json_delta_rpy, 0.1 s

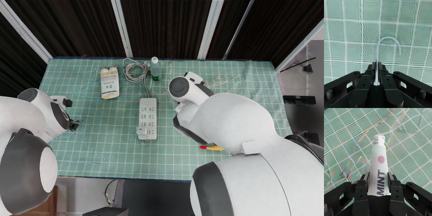R 627 -120 86, 38 -21 -90, -51 -86 -2, 32. L 430 446 53, -1 2 -100, 9 -100 -2, 5. Camera 200 -28 884, 41 5 -91, 8 -100 -2

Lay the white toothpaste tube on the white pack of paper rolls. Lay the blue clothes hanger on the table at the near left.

{"right": {"position": {"x": -4.2, "y": 10.6, "z": 0.3}, "rotation": {"roll": -0.2, "pitch": -0.1, "yaw": 1.2}, "grip": 0.00}, "left": {"position": {"x": -0.2, "y": -0.1, "z": -4.4}, "grip": 0.00}}
